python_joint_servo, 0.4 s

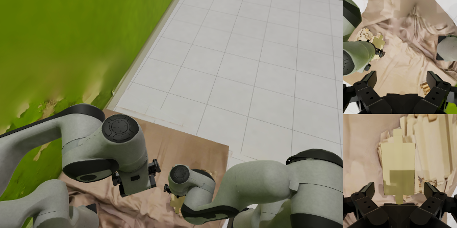R joints 2 -7 0 -161 -2 153 34, 136 -61 106, 1 -3 -100, -15 -99 3, 85. L joints 0 -40 1 -130 -1 89 45, 99 89 483, -4 1 -100, -32 95 2, 85. Camera -91 -14 1173, 54 0 -84, 1 -100 1
right.servo_j([0.036, -0.116, -0.003, -2.815, -0.044, 2.671, 0.601])
right.gripper.move(0.085)
left.servo_j([-0.007, -0.702, 0.018, -2.270, -0.018, 1.552, 0.779])
left.gripper.move(0.085)

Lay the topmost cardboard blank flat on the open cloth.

right.servo_j([0.034, -0.055, -0.004, -2.812, -0.053, 2.730, 0.602])
left.servo_j([-0.007, -0.684, 0.016, -2.220, -0.018, 1.514, 0.777])
